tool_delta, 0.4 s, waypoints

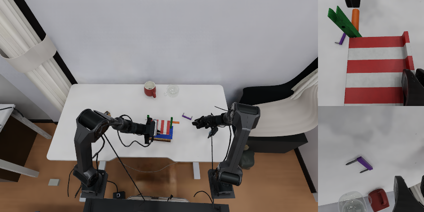R 225 1004 490, -62 73 28, -67 -31 -67, 24. L -13 934 392, 72 69 12, -10 26 -96, 5. Camera 1090, -1 85 52, 100 1 0

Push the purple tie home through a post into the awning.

R472445558498511454499 L500500500500500500495
